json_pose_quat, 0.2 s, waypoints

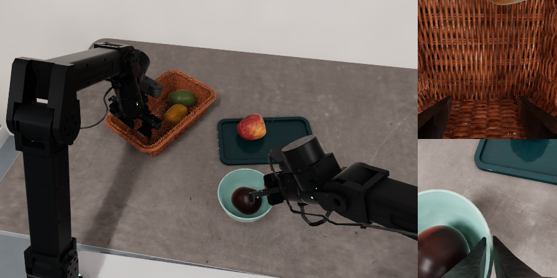R 245 -83 108, 46 40 -80, 46 -87 -17, 6. L 406 261 49, 3 -3 -100, -52 -85 2, 61. Camera -135 -2 722, 62 8 -78, 13 -99 0
{"right": {"position": [0.245, -0.083, 0.108], "rotation": [0.153, -0.925, -0.204, -0.280], "gripper": 0.006}, "left": {"position": [0.406, 0.261, 0.049], "rotation": [0.013, 0.963, -0.270, 0.017], "gripper": 0.061}}

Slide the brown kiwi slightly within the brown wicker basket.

{"right": {"position": [0.245, -0.083, 0.107], "gripper": 0.000}, "left": {"position": [0.393, 0.272, 0.052], "rotation": [0.011, 0.962, -0.272, 0.021], "gripper": 0.062}}
